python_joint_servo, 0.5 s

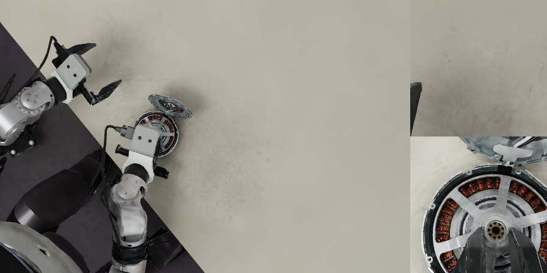R joints -25 1 23 -14 34 71 -32, 327 11 42, 71 29 -65, 38 -92 1, 15. L joints -25 24 9 -24 -23 75 -8, 371 168 119, 85 -22 -48, -25 -97 0, 82. Camera 305 -145 1454, 7 6 -100, 65 -76 0
right.servo_j([-0.428, 0.018, 0.397, -0.245, 0.594, 1.240, -0.565])
right.gripper.move(0.015)
left.servo_j([-0.430, 0.425, 0.155, -0.422, -0.399, 1.307, -0.133])
left.gripper.move(0.082)

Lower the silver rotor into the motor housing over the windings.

right.servo_j([-0.429, 0.018, 0.397, -0.245, 0.595, 1.240, -0.559])
right.gripper.move(0.030)
